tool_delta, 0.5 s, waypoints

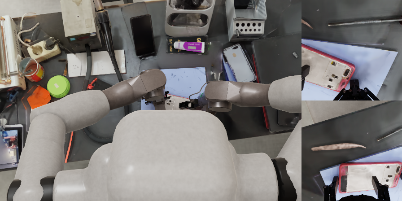R 150 1321 229, -19 98 2, -97 -19 15, 70. L 23 1333 261, 4 100 0, -97 4 -23, 0. Camera 1348, 0 98 19, 100 0 0

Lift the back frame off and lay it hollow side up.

R491478495499503478500 L533480500502500472500
